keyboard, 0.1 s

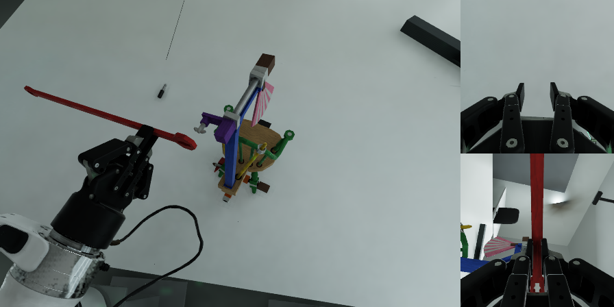R -123 328 195, 42 -6 90, -22 -98 4, 11. L -578 446 354, 0 100 0, 100 0 -9, 39. Camera 756, 1 89 45, 100 -1 0

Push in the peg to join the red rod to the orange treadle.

R> d1 w2 x11 L> x1
